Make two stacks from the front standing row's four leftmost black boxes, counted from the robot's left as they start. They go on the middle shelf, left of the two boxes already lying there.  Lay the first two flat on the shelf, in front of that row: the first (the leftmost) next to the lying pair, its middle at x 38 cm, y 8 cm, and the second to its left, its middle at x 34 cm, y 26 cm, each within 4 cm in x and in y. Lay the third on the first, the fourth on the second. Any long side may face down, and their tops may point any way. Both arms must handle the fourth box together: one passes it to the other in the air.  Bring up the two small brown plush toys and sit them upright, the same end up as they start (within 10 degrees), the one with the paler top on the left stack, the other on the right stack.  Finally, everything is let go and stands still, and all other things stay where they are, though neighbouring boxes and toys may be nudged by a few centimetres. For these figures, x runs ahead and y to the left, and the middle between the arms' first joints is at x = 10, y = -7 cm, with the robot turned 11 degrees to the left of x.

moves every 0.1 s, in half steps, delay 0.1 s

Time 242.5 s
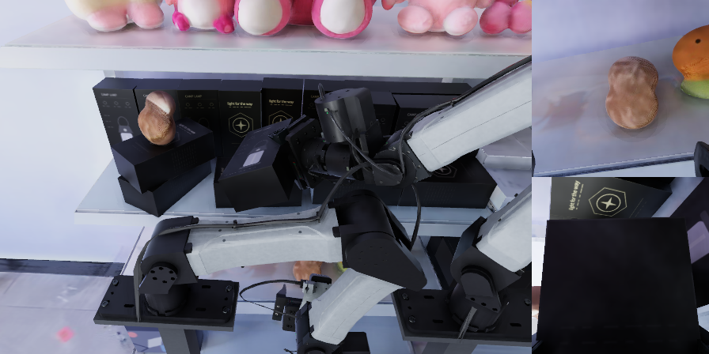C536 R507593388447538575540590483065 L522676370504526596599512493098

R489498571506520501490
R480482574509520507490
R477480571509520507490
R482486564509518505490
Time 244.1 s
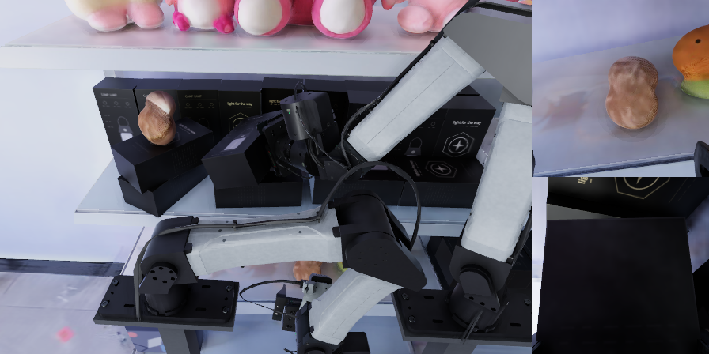C536 R500595404458531586535592484065 L522676370504526596599512493098

R498490525502506502490
R498490525502506502490
R499494520
R502500512
R501502504
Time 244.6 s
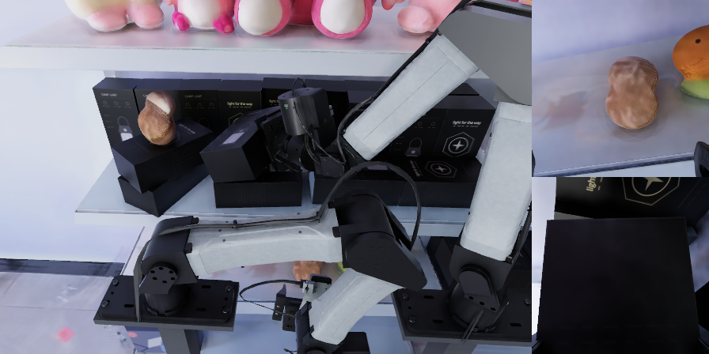C536 R500594407460530587533593484065 L522676370504526596599512493098

R500502502
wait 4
R503528491495496497490
R506558485491494493490
R507562483491492493490
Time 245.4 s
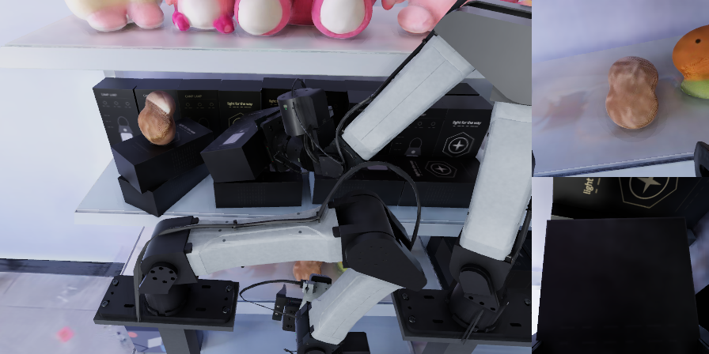C536 R500595408461530587533593484065 L522676370504526596599512493098

R509560480491492493490
R511554482493492497490
R512548484496494499490
R514552484496494499490
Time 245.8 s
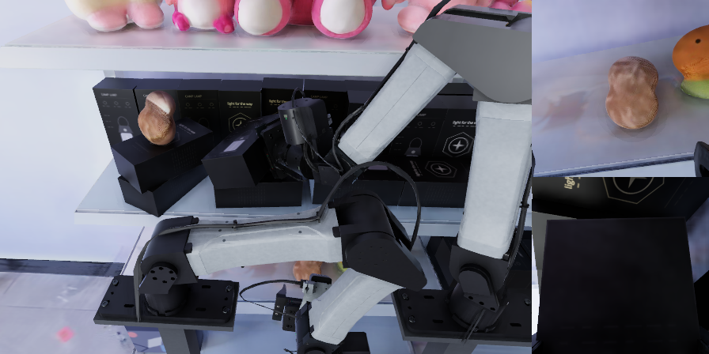C536 R500599408459528587532593484065 L522676370504526596599512493098

R506530489495494495534
R497508492496494490534
R497506496496496487522
R504514499495500483500
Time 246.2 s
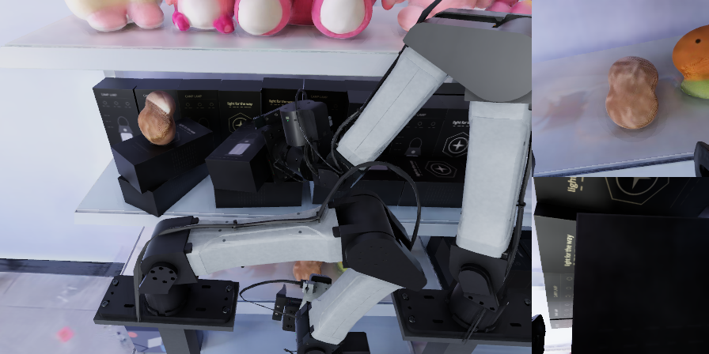C536 R499598409459528587530594484097 L522676370504526596599512493098

R522526472492498475500
R538538447487496468500
R543540440487496468500
R551538437489496467500
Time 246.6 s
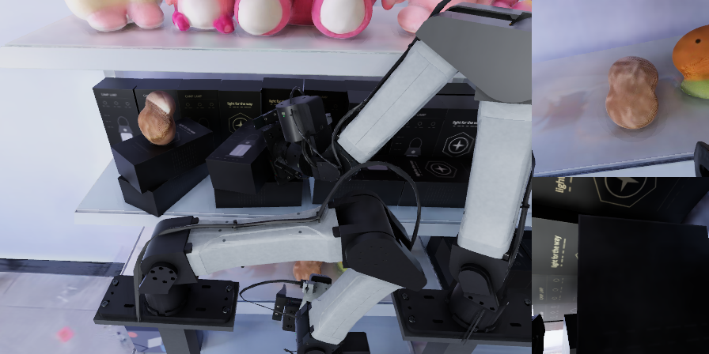C536 R502600407462536586537590479097 L522676370504526596599512493098

R551536439488496465500
R544536448489496469500
R539500455497496482500
R539472455502496489500
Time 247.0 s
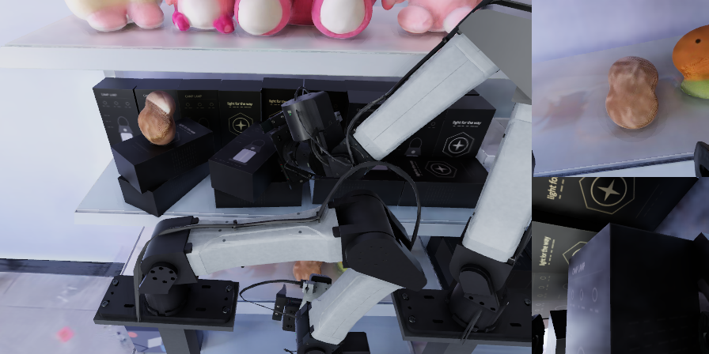C536 R506598403466540585542587476097 L522676370504526596599512493098

R534486458500494490500
R524518464497494484500
R519556467490492477500
R517558467490492477500
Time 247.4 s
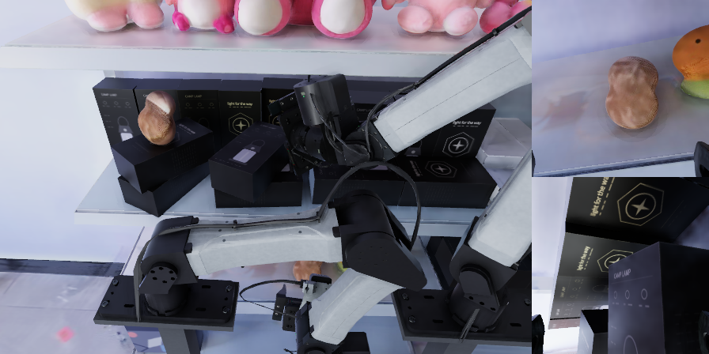C536 R508589402465535587538590479097 L522676370504526596599512493098

R515556467493492479500
R515556467493492479500
R514546475493494483500
R510526486496496488500
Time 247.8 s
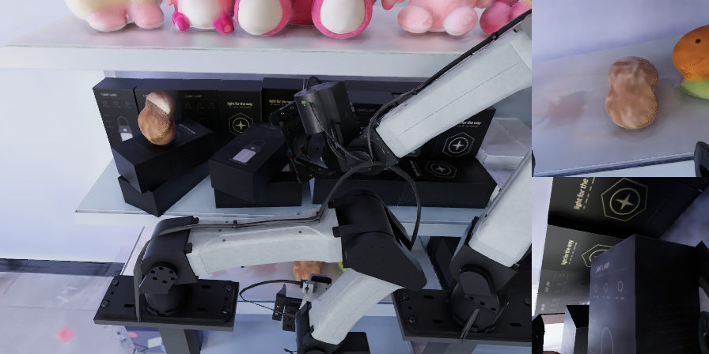C536 R510595399466540585545587478097 L522676370504526596599512493098

R503510493
R499504496
R499504496
R500504498
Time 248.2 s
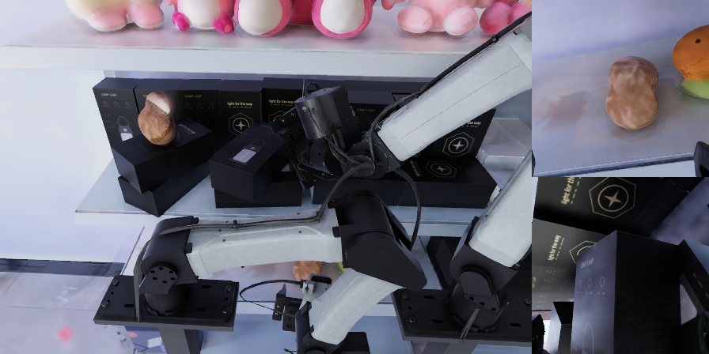C536 R511596398466541585547585478097 L522676370504526596599512493098

hold
hold
hold
R526492496498494502500
R549486490499486504500
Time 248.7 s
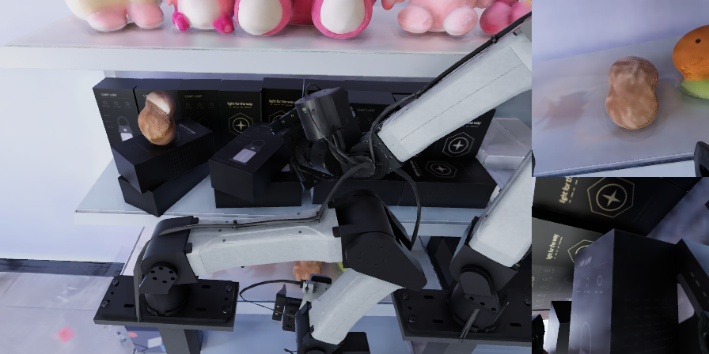C536 R511596397465541584548585478097 L522676370504526596599512493098

R571484486501484504500
R575488486502486502500
R554500485500486498500
R554502483502486500500
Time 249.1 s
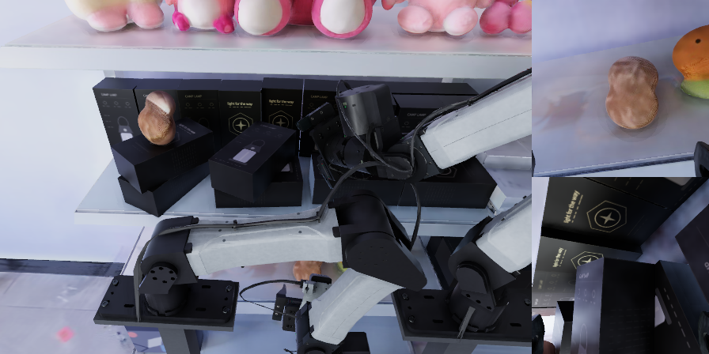C536 R525593395461539583546586481097 L522676370504526596599512493098

R562500482504486499500
R552502483502488500500
R550498486504488499500
R556500485502490500500
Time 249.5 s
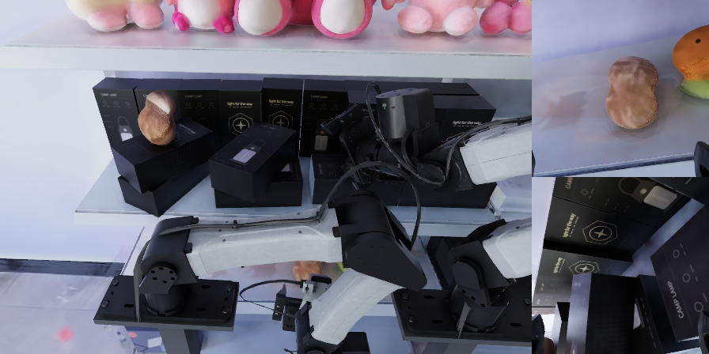C536 R535592393459537583546587484097 L522676370504526596599512493098

R550502486502492500500
R548496486502490500500
R555502487500490498500
R556502485500492498500 L514510524497494496500
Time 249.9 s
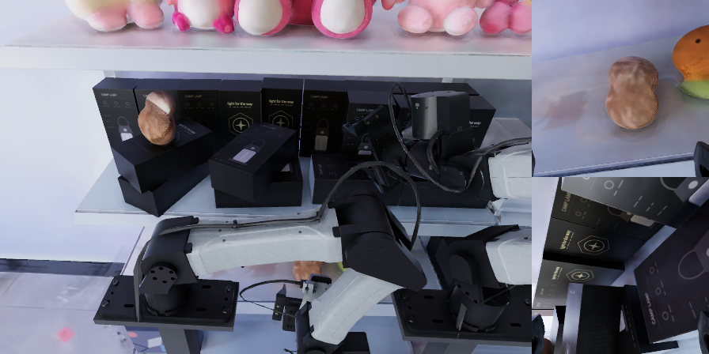C536 R548592391461537584547587483097 L522676370504526596599512493098

R546498482502490500500 L530520548492486491500
R532498483500490500500 L531524556491484495500
R533498480500492500500 L529524566493484495500
R537496480500492500500 L525522567497486494500
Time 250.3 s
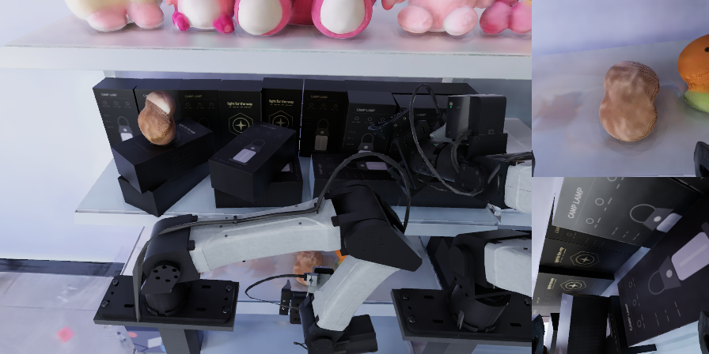C536 R557592388463538585547586482097 L527678378497528596600504502098

R528494485502492500500 L513518553498490502500
R523486482504492499500 L510524539498494502500
R521482480504492501500 L515526528498496498500
R524474484508494501500 L514528524500496498500
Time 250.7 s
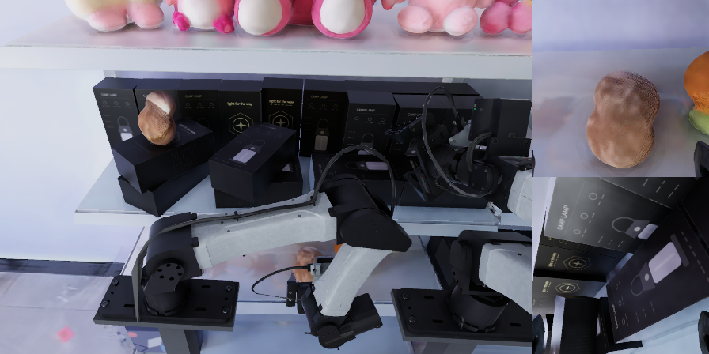C536 R564593385465539585547586480097 L528681386492527596600502508098

R518476489506496501500 L509518517
R513480492504498501500 L506510509
R513480496 L505502507
R514480498504500501500 L507502507
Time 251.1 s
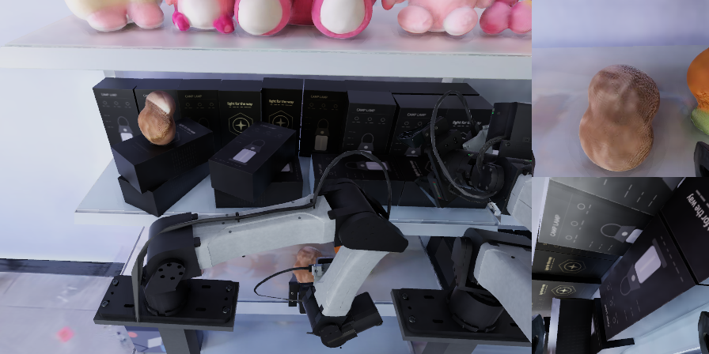C536 R568594383466539586547586479097 L529683387491527596600502509098

R514482498504502501500 L505502507
R512482498504502501500 L505502505
R514484498502502500500 L503502504
R514486498500502502500 L502504502
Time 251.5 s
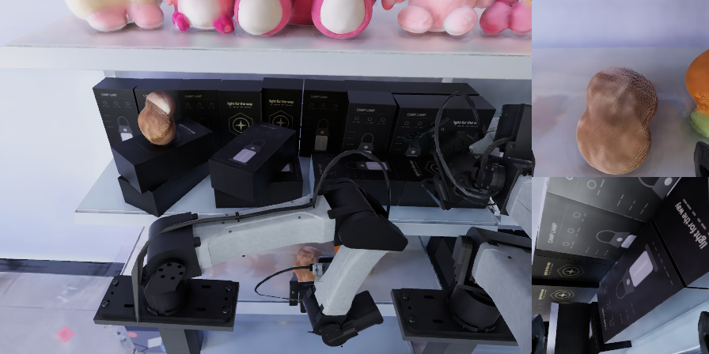C536 R570594382469540586546586476097 L529683388491527596600501509098

R508482501
R502478502
R500478502
R501476504
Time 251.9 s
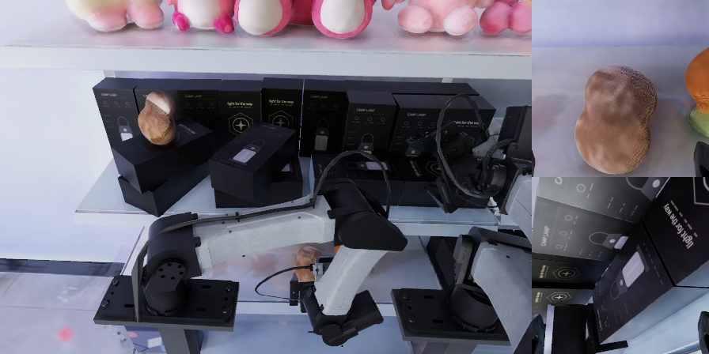C536 R571595381469541586545586475097 L530683388491527596600501509098

R501476504
R501478504
R503478504
R501484504
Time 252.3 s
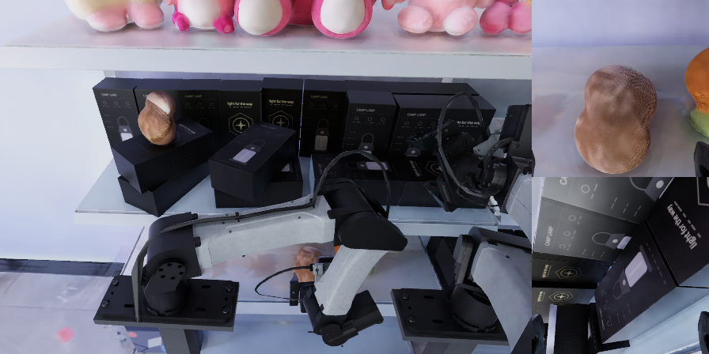C536 R571593382469540586545586477097 L530683388491528596600501509098

R500492502
hold
hold
hold
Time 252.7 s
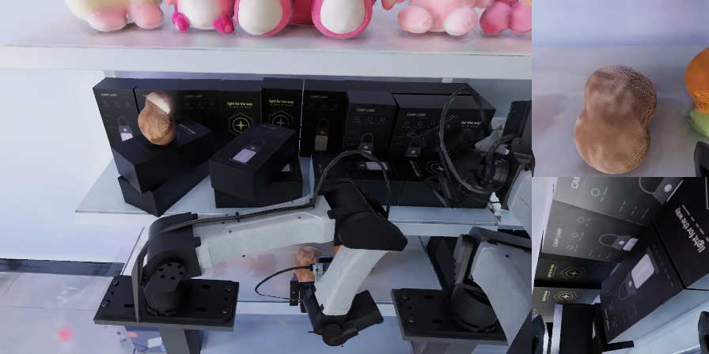C536 R571592382468539586545586478097 L530683388491528596600501509098

hold
L500508514500500502500
L498516527503500506500
L494528537504498510500
L490534540502498514500
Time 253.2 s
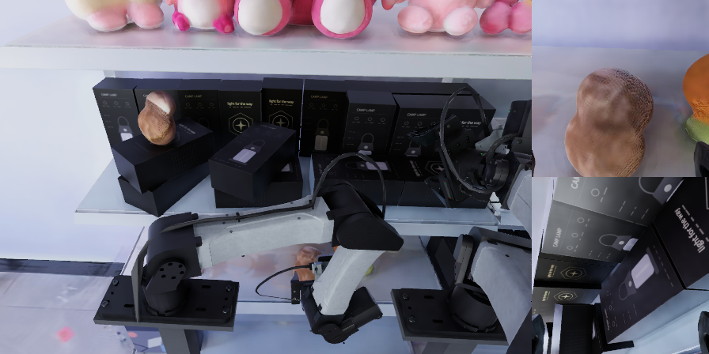C536 R571592382468539586545586477097 L530686392490525596599497511098

L493532542500500514500
L495528543500502512500
L495526545500502510500
L493524542498504511500
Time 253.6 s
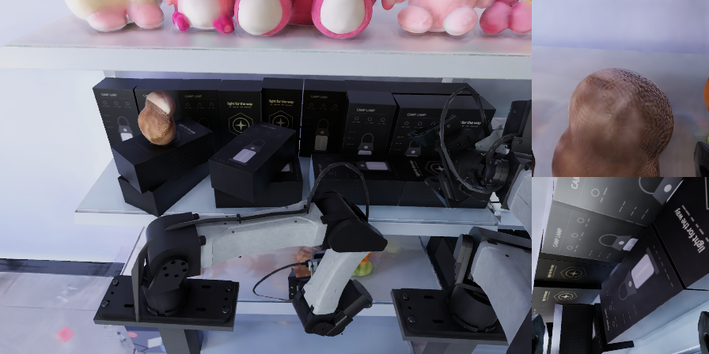C536 R571592382468539586545586477097 L529690400488523597599495513098

L495520533495504509500
L501512516495504509460
L507504505497504505460
L508500499498504502463
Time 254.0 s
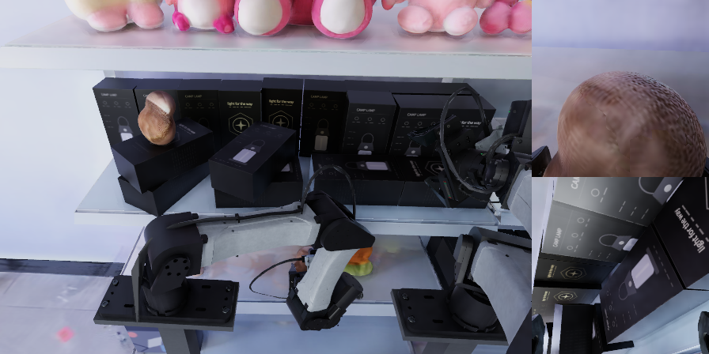C536 R571592382468539586545586477097 L527693404487524596599498513068

L506500499500502502473
L504502501500502500473
L504502501500500498473
L505484491
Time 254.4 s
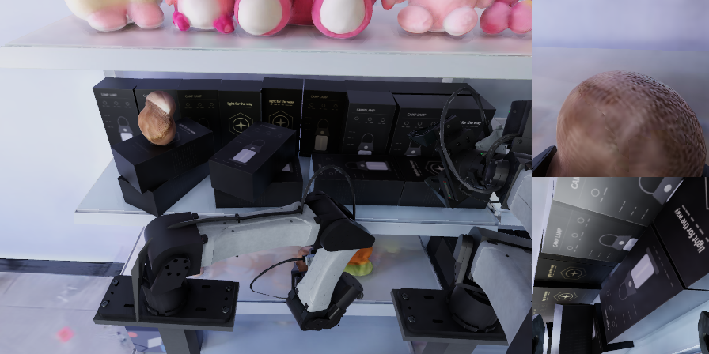C536 R571592382468539586545586477097 L527693404488523596599498513068

L507464481498502502490
L507464483
L515466491
L522470498503500493490
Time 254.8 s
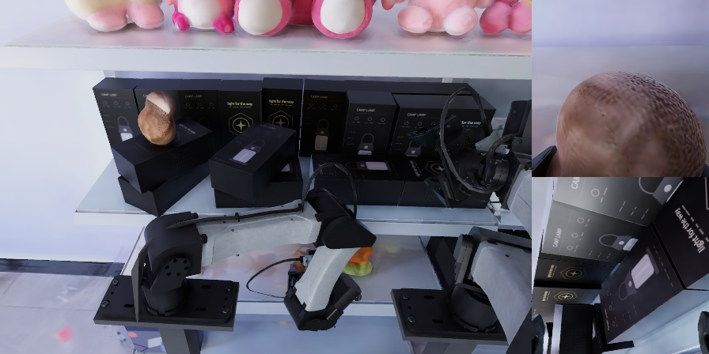C536 R571592382468539586545586477097 L525692402487525596599502513068

L524470500505500493490
L524470500505500493490
L524470500505500493490
L520472501503500495490
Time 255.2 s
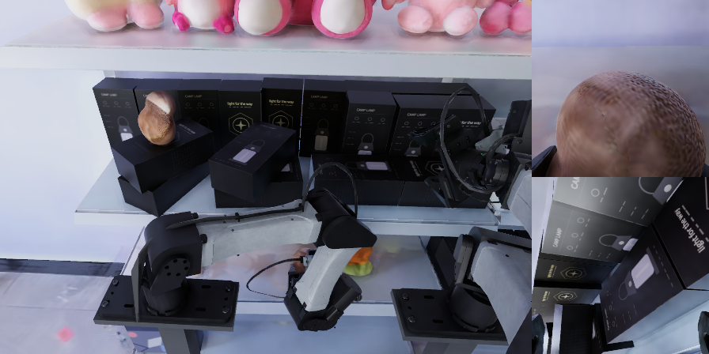C536 R571592382468539586545586477097 L526691402488525596599501512068

L512482502
L502494500
L496502499
L496502499
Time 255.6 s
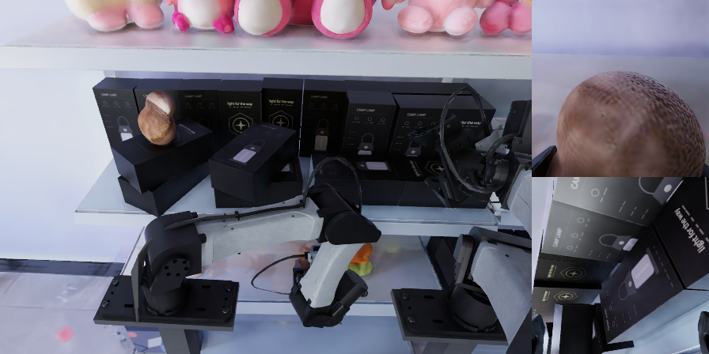C536 R571592382468539586545586477097 L528688402488524596599499513068

L496504499
L498502498
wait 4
L503482479502502500490
L506460461506506497490
L511440445508510497490
L515430441509510494490
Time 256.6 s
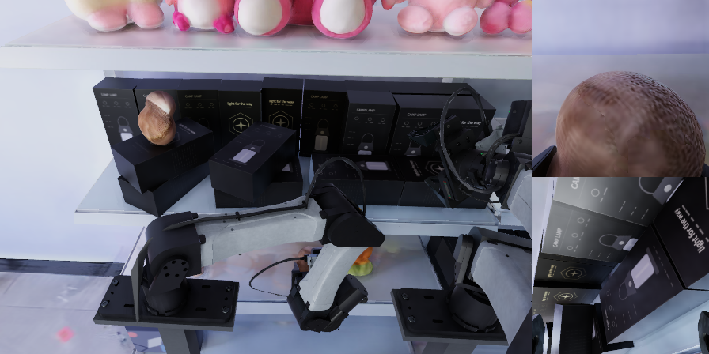C536 R571592382468539586545586477097 L527684396491523597600502508068

L515426441508510497490
L513424441509510494490
L505426442510512496490
L499430441508512499490
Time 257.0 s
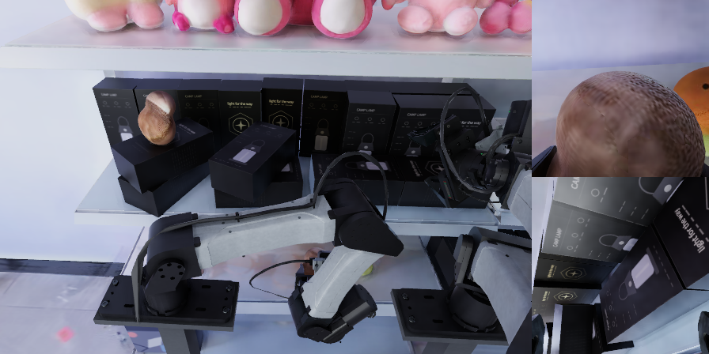C536 R571592382468539586545586477097 L530673385500520598600502500068

L495430444508514499490
L499426443508514497490
L497426446508514499490
L497424446508514499490
